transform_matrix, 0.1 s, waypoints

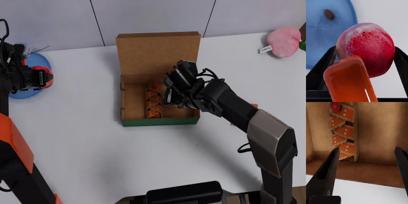R 358 -58 115, 41 19 -89, -10 -96 -25, 73. L 480 381 118, 49 -11 -86, -15 -99 4, 74. Camera 74 50 870, 34 -4 -94, -11 -99 0
right matrix: 0.906 -0.105 0.409 0.358 -0.196 -0.962 0.188 -0.058 0.374 -0.251 -0.893 0.115; gripper: 0.073
left matrix: 0.857 -0.153 0.491 0.480 -0.115 -0.988 -0.107 0.381 0.502 0.035 -0.864 0.118; gripper: 0.074

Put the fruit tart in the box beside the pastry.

right matrix: 0.906 -0.128 0.404 0.339 -0.207 -0.965 0.160 -0.136 0.369 -0.229 -0.901 0.125; gripper: 0.081
left matrix: 0.758 -0.489 0.432 0.451 -0.387 -0.870 -0.306 0.304 0.526 0.064 -0.848 0.138; gripper: 0.064
